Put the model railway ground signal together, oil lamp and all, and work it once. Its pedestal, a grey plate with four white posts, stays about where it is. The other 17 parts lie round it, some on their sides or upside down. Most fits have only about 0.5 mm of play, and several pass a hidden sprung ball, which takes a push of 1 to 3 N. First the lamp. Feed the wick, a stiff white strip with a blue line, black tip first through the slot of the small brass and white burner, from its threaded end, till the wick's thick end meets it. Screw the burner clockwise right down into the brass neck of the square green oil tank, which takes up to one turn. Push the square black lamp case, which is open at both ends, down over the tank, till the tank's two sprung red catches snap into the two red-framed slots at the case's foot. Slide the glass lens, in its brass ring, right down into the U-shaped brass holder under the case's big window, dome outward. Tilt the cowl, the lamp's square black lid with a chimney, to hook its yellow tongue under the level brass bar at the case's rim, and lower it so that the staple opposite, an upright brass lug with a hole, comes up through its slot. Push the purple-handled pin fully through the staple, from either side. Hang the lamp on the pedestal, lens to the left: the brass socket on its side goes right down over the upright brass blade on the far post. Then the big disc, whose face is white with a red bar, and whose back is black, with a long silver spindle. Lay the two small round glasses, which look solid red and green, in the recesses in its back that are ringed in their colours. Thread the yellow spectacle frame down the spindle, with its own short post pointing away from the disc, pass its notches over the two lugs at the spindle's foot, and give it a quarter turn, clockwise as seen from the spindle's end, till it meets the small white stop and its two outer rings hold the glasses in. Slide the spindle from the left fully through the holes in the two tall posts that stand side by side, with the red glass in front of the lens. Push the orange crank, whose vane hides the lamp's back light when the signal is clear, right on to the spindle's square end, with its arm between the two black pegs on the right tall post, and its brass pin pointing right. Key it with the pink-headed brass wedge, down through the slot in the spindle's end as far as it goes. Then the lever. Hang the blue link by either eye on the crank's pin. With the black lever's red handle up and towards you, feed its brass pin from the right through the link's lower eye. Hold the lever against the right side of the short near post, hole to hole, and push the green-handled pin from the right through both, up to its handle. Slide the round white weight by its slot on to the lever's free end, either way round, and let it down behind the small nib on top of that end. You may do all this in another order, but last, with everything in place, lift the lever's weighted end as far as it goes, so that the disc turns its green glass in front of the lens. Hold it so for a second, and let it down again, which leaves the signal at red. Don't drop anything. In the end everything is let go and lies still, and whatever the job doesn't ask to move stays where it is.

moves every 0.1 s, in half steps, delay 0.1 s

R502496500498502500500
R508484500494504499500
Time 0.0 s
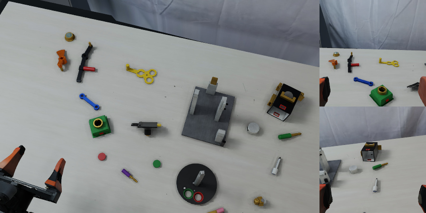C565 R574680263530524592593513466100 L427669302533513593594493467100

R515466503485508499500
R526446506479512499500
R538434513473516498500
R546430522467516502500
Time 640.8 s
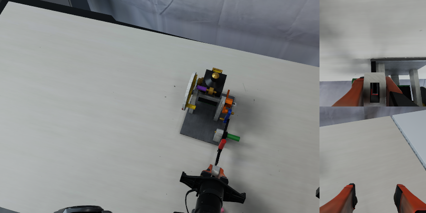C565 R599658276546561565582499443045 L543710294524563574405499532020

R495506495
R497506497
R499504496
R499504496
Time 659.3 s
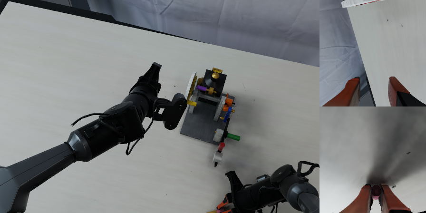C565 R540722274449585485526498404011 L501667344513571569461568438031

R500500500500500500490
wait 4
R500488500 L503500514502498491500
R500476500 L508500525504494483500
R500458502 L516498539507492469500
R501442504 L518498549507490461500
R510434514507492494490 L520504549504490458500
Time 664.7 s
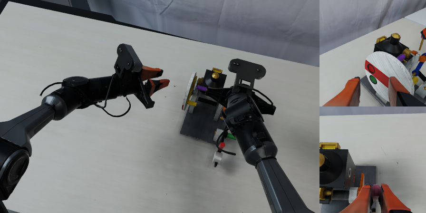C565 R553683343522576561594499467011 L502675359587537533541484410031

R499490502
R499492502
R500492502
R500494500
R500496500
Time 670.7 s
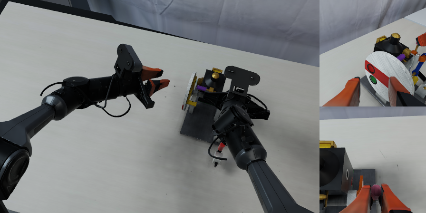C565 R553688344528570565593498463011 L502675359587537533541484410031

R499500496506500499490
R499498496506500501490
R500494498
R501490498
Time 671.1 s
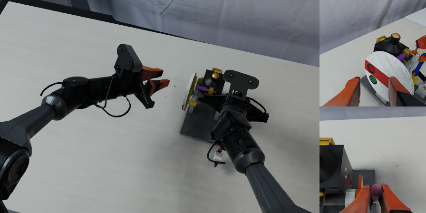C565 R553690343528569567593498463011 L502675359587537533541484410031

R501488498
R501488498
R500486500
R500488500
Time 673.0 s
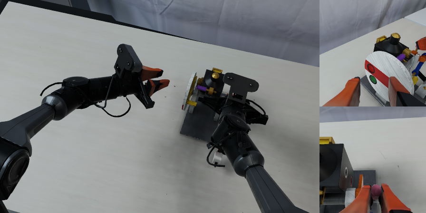C565 R553691343528567568593500462011 L502675359587537533541484410031

R501536496493502498490
R502538493491502498490
R504540491491502498490
R504536491491502498490
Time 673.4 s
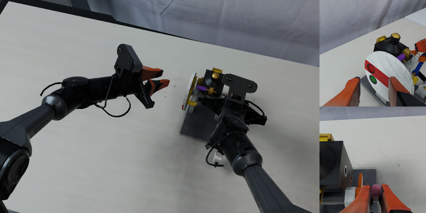C565 R553692343528567568593499462011 L502675359587537533541484410031

R504534491491502498490
R504534491491502498490
R504534491491502498490
R504534491491500498490
R504534491491500498490
R504532491491502498490
R504530491493502498490
R500500500500500500490
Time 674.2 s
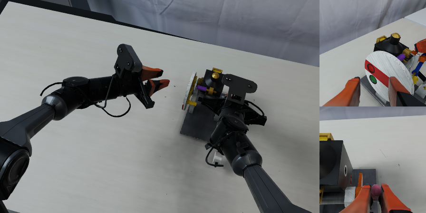C565 R553692343529567568593499462011 L502675359587537533541484410031

R500500500
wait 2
R501510498
R501516496
R501520494500500498490
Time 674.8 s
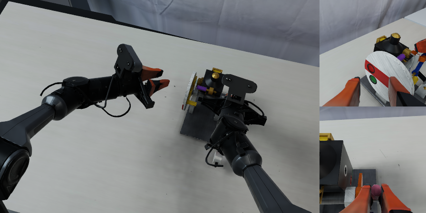C565 R553692343529567568593499462011 L502675359587537533541484410031

R500526492
R500530492
R502536489496500499490
R500538490
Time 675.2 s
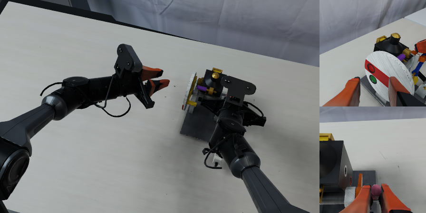C565 R553692343530565570592498462011 L502675359587537533541484410031

R501542487494500499490
R501548487490500500490
R501546487490500500490
R501546487490500500490
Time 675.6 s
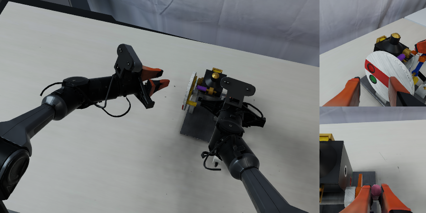C565 R553692343530564571592498462011 L502675359587537533541484410031

R501546487490500500490
R501546487490500500490
R501546487488500501490
R501546487488500501490
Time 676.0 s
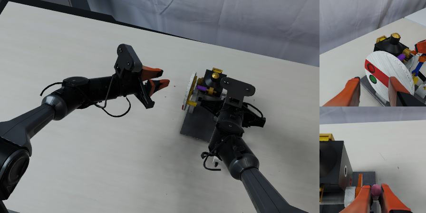C565 R553692343530564571592498462011 L502675359587537533541484410031

R501546487490500500490
R501546487490500500490
R502520493496500501514 L519498477505508495500
R502494500500500500512 L541494455508514490500
R502496500500500500509 L555490437511520487500
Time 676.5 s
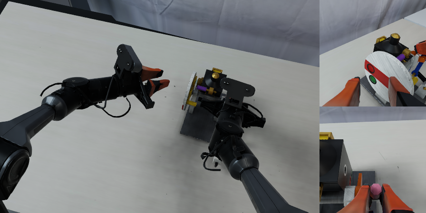C565 R553695342531565570592497462021 L505675357589534531538484409031

R499484504 L564488425515522484500
R497484505 L564486423517522484500
R497484505 L542490445512516489500
R497484505 L540498445512514489500
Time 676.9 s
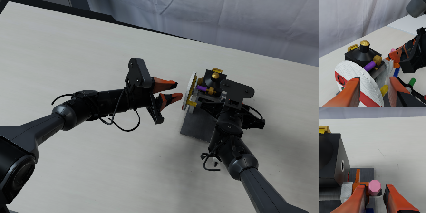C565 R553695342531565570592497462022 L514673346594525524527488405031

R497484505 L542506436512514489500
R497486505 L546512427513516487500
R499486504 L536508444510512489500
R498482499 L530520447508510492500
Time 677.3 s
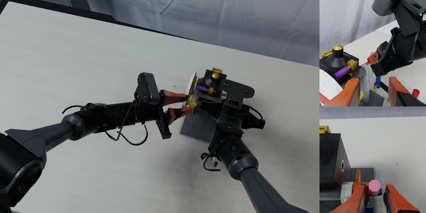C565 R553695342531565570592497462022 L520675337596519519521491403031

R496478493 L528534444509508494500
R493476487 L528546436509508494500
R495482489 L523534449507506496500
R494482483 L518538455506504499500
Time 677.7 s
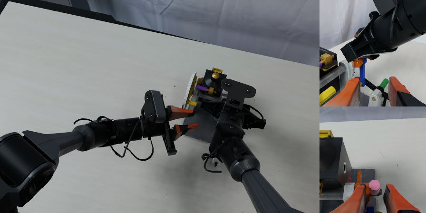C565 R552692341529564571593499462022 L524682328597517516517494402031

R495478479 L515546453506502501500
R493474473 L514560447506502501500
R497480478 L510546458506502501500
R499480469498502499500 L527542469507502502500
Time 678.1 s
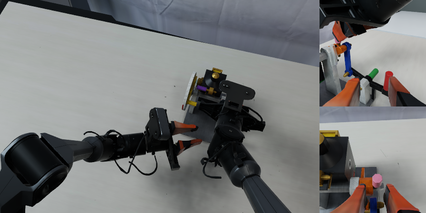C565 R550688338529564571593499463022 L526691321597518516517496402031

R498480459494502499500 L545542473509500502500
R499478455492500500500 L552544477509500502500
R499490447486498503500 L539526482508502500500
R502502440479496507500 L523506492
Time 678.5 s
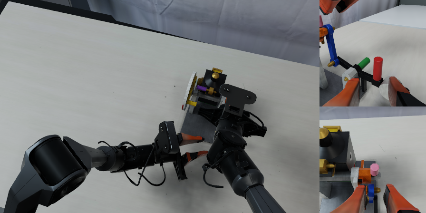C565 R549686332527567569593499463022 L532699317596521516517498401031

R501514438475492514500 L512492497
R500518440475488516500 L508490498
R501518452480488519500 L505490497
R497512462485486522500 L505490497
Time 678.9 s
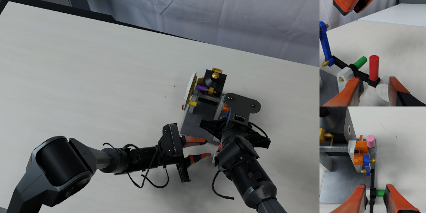C565 R548689321516580558595504469022 L532699317596520517517499401031

R492504475492484525500 L506492499
R491498482498484525500 L504492499
R494488491504486524500 L501496498
R497482497510488522500
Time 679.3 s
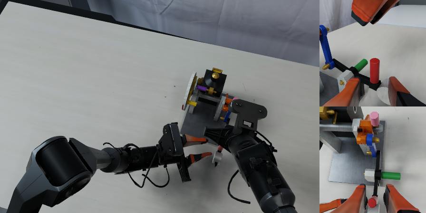C565 R546689317499583556596517477022 L533698318597519517517500401031

R501474504515490521500
R506468507519492520500
R513462511523494517500
R517462512522498513500
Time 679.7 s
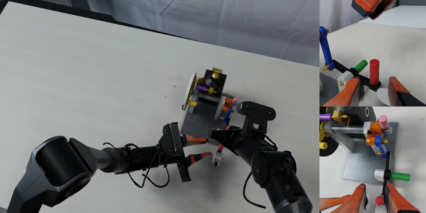C565 R546684318487577563594530484022 L533698318597519517517500401031

R517468512518500508500
R517472510515502504500
R518476508513502503500
R518478508513502503500
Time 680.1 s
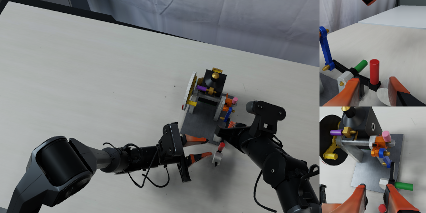C565 R547681320484572568593534486022 L533698318597519517517500401031

R520480507513504501500
R520480505513504501500
R520480505511504502500
R515486504508504500500
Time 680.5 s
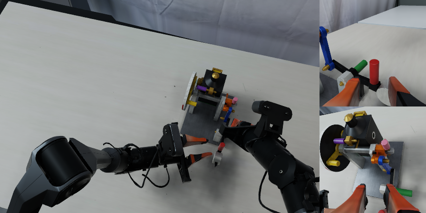C565 R549678321483567572592537488022 L533698317597519517517500401031

R513490503506504501500
R511494502
R510494500
R510494500
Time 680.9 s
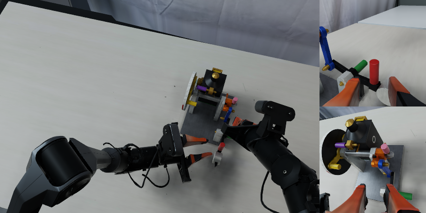C565 R549678321483566573592537488022 L533698317597519517517500401031

R510494500
R506496501
R504498501
hold
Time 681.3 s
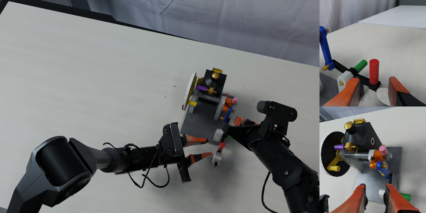C565 R550677321484566574592537487022 L533698317597519517517500401031

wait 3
L519502504498500499500
L534504506496500499500
L535502508
L533504510
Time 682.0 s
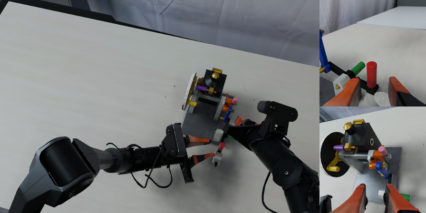C565 R551677321484566574592537487022 L537698317597518515516500401031

L530506513
L528506514
L525506510
L517504510
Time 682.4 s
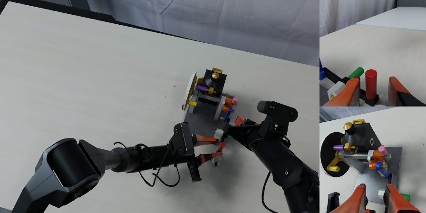C565 R551677321484566574592537487022 L541698318597518515516500401031

L514504509
L517504510
L519504510
L517504510
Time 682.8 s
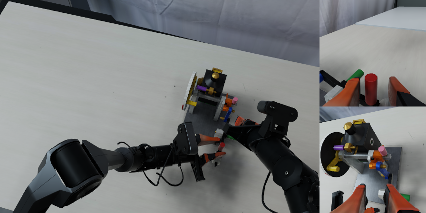C565 R551677321484566574592537487022 L543699318597518515516500401031

L514504509
L509504510
L506502509
L504502507
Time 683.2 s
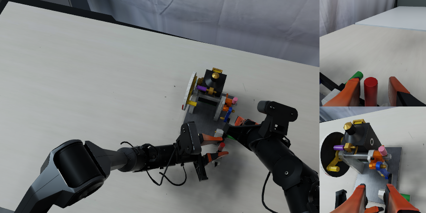C565 R551677321484566574592537487022 L544699319597518515516499401031

L504502507
L504502507
L504502507
L501502506
L501500504
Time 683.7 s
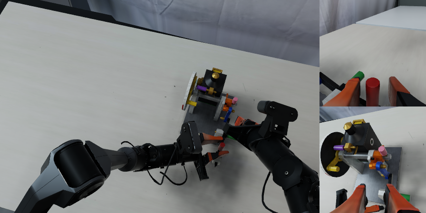C565 R551677321484566574592537487022 L545699319597519516516499401031

hold
L500500502500500500468
L500500502500500498468
L500500500500500498483
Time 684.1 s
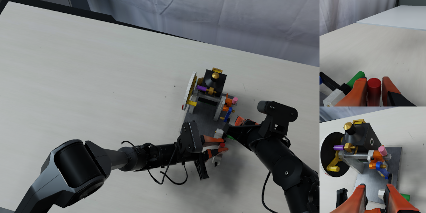C565 R551677321484566574592537487022 L545699320597519516517499401014

L500500500500502500487
L500500500500502500487
L500500498500500500487
L501500496
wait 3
L499496502496500501506
L497492505492500502500
L499490506483500506500
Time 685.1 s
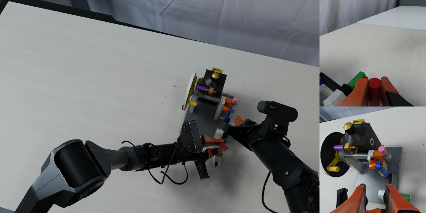C565 R551677321484566574592537487022 L545699320597519516517496402014

L500488508476502510500
L501486512470502511500
L503484512468500512500
L502488508476500510500
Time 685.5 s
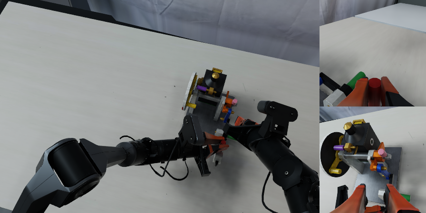C565 R551677321484566574592537487022 L546699322596526512516484403014

L502488510476500510500
L503488512474500510500
L502490510480500509500
L502490510478500510500
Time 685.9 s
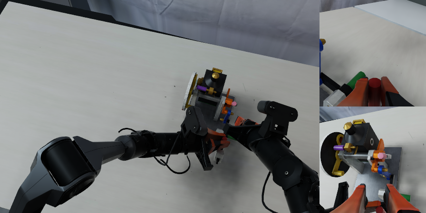C565 R551677321484566574592537487022 L546698323595532508517471406014

L503488512474500510500
L500490510478498510500
L501492512478498510500
L501494512478498511500
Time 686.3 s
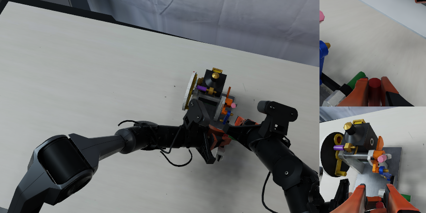C565 R551677321484566574592537487022 L547698325593537503519459411014

L501494514474498512500
L501494514476500510500
L501494514476500510500
L501494514475500508500
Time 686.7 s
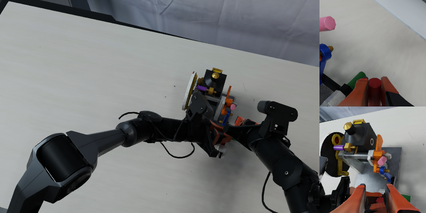C565 R551677321484566574592537487022 L548698327590543497521450416014

L500498508483498506500
L498500507488496503500
L498498507492494500500
L498498509491494498500
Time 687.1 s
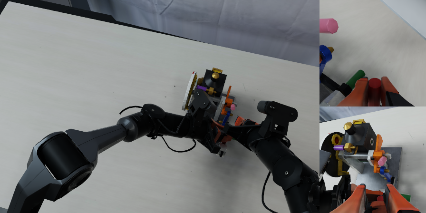C565 R551677321484566574592537487022 L548698327589544495521448417014

L498498509492494500500
L498500509492494500500
L498498509491494498500
L498500507494494499500
L498500507494496499500
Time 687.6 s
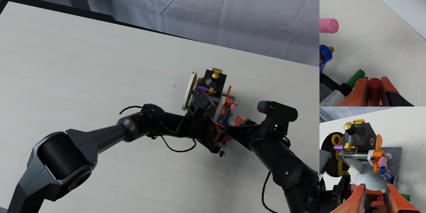C565 R551677321484566574592537487022 L548698327589544495521447418014

L498500507496496499500
L498500507
L498500507
L498500507
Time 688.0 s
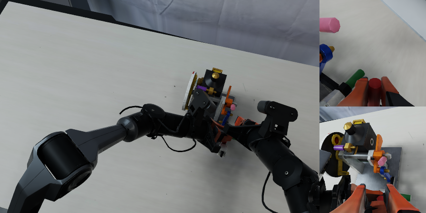C565 R551677321484566574592537487022 L548698327590544494521446418014

L497500505
L497500505
L499500504
L497500505
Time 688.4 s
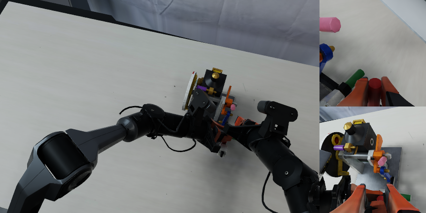C565 R551677321484566574592537487022 L548698327590544495522446419014

L499500504
L499500504
L499500504
hold
L499500504
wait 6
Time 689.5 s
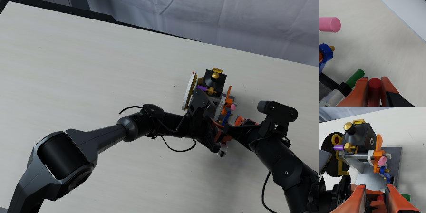C565 R551677321484566574592537487022 L548698327590544495522446419014

hold
hold
hold
hold
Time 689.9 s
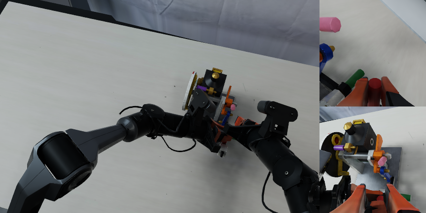C565 R551677321484566574592537487022 L548698327590544495522445419014

hold
hold
hold
hold
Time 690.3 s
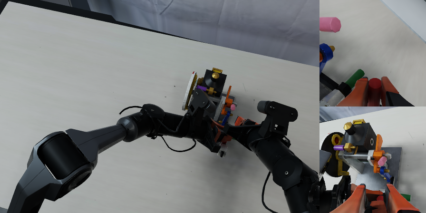C565 R551677321484566574592537487022 L548698327590544495522445419014

hold
L499500494507500496500
L498500490517500494500
L497502486527500491500
